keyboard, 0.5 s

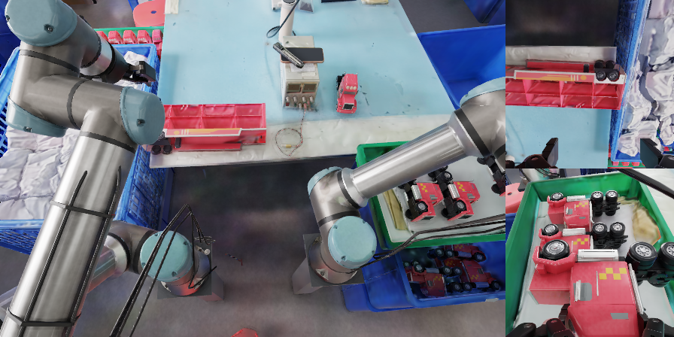R 823 796 429, -57 82 -7, -2 8 100, 68. L -298 516 511, -2 88 48, -100 0 -6, 87. Camera 930, -1 88 47, 100 1 0

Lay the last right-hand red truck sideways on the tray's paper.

R> d1 f7 s10 i1 j2 x40
